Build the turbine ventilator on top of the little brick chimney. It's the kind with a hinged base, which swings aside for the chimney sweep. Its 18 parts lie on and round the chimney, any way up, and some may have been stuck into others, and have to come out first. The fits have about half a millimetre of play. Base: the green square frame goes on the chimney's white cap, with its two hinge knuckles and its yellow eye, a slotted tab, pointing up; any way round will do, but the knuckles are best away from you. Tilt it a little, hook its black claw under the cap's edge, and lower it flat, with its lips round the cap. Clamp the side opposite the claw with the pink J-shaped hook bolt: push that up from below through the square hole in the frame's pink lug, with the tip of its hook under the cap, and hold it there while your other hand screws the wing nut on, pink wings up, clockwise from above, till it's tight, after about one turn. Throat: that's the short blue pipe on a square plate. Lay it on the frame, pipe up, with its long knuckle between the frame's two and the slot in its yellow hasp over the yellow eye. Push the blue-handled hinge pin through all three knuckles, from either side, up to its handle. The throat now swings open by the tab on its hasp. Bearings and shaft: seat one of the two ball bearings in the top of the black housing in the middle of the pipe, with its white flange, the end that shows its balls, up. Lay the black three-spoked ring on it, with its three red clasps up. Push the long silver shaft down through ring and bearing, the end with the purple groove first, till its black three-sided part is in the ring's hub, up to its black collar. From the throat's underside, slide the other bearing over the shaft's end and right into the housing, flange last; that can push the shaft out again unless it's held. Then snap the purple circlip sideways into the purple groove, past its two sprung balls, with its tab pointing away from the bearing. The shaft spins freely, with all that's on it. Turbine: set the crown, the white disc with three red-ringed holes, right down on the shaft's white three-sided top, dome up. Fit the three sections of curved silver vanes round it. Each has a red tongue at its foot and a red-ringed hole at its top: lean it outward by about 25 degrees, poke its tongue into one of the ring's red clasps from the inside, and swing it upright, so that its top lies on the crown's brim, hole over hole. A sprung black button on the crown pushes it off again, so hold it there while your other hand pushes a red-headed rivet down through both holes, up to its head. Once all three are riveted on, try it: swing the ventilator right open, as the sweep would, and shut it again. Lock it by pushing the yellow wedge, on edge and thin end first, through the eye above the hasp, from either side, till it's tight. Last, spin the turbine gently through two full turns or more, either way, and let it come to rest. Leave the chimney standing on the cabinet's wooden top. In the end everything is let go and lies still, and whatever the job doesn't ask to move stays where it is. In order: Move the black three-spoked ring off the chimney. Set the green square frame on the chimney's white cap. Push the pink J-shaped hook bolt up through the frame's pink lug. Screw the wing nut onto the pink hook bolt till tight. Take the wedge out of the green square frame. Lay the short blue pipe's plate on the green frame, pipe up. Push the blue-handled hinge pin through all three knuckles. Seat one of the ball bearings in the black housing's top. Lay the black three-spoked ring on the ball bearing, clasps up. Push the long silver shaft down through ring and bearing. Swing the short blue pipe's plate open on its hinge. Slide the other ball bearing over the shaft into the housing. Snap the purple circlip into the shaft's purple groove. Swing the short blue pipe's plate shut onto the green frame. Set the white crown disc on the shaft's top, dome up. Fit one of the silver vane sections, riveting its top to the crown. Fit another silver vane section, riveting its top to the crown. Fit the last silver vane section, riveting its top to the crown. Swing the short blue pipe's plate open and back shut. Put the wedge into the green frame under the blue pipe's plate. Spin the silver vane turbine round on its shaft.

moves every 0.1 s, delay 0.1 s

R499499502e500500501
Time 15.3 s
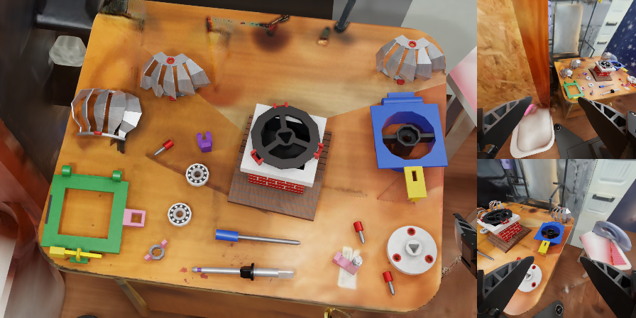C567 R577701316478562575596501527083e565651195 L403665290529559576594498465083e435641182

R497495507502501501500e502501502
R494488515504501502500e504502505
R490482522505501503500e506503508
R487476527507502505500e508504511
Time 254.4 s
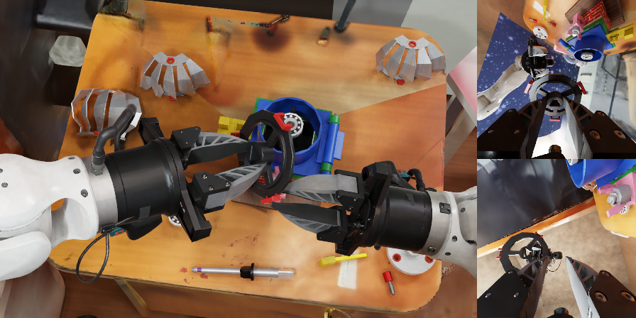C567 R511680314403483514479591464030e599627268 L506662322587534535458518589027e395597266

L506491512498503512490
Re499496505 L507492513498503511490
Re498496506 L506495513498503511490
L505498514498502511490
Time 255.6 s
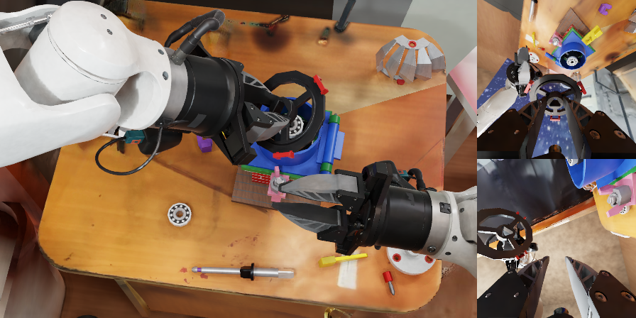C567 R511680314403483514479591464030e598626270 L513664334567571521462508592027e410585282

L505507512499502509490
L504508512499502509490
Re499497504 L502505508499501505490
Re498496505 L501506506498500504490
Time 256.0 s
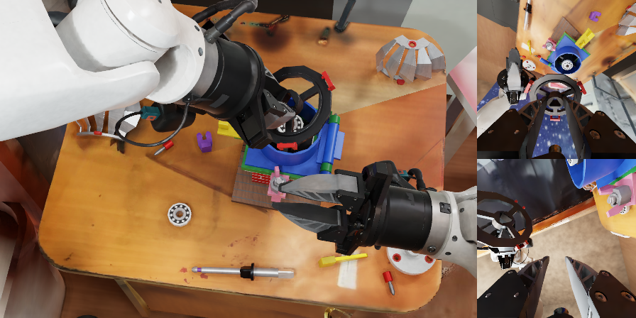C567 R511680314403482514478591464030e598626270 L515666338559578518464505593027e417583287

L501511507498501507490
L503512508498502508490
L501512509498501508490
L501510508499501506490
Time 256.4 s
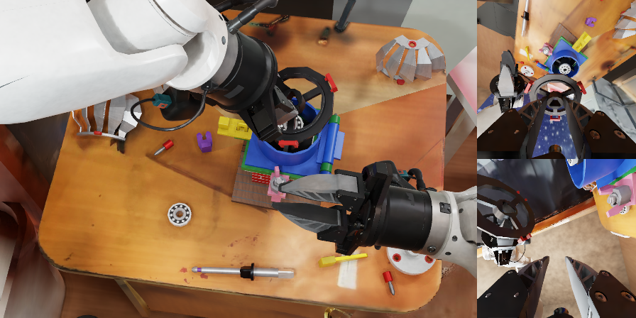C567 R511680314403483514479591464030e598625271 L516671341551585515465504594027e424583291

L501511506499501506490
L500514505498501507490e520498508
L501515505498501507490
L500513506499500506490
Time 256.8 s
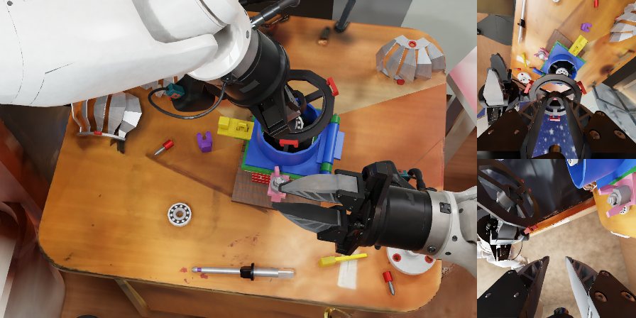C567 R511680314403483514479591464030e598625271 L517676343543590512467503595027e432582294

L500512505499501505490
L500513503498501505490
L500508503499500504490
L499508502499500503490
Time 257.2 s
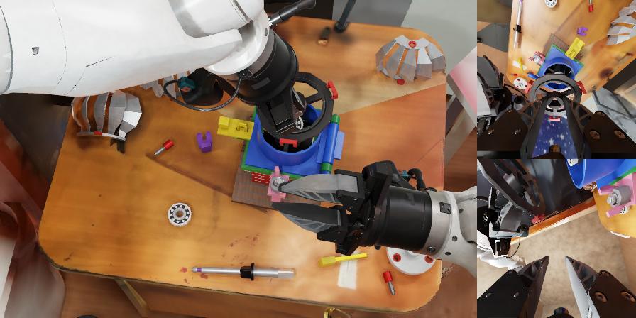C567 R511680314403483514479591464030e598625271 L518680344537592511469501595027e438583296

L499509501499500503490
L499510501499500503490
L500509501499501503490
L499508501498500503490
